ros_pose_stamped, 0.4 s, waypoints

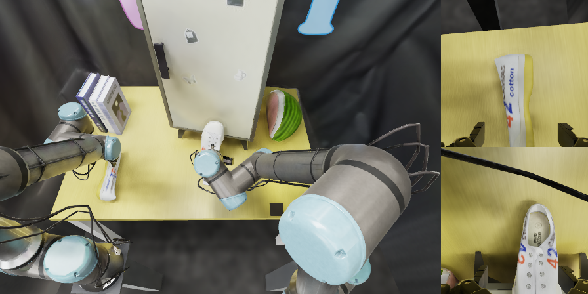R 399 -8 192, 55 -7 -83, 16 99 2, 88. L 392 469 134, -10 2 -99, 9 100 1, 87. Camera -97 -23 1053, 54 0 -84, 1 -100 1
right_pose: {position: {x: 0.3993, y: -0.0084, z: 0.1916}, orientation: {x: 0.080, y: 0.954, z: -0.012, w: 0.290}}
right_gripper: {position: 0.0875}
left_pose: {position: {x: 0.3919, y: 0.4692, z: 0.1341}, orientation: {x: -0.043, y: -0.998, z: -0.009, w: 0.051}}
left_gripper: {position: 0.0874}

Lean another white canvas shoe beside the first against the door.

right_pose: {position: {x: 0.3696, y: -0.0736, z: 0.2916}, orientation: {x: 0.049, y: 0.961, z: 0.000, w: 0.273}}
right_gripper: {position: 0.0876}
left_pose: {position: {x: 0.3914, y: 0.4695, z: 0.1337}, orientation: {x: -0.045, y: -0.998, z: -0.012, w: 0.049}}
left_gripper: {position: 0.0876}
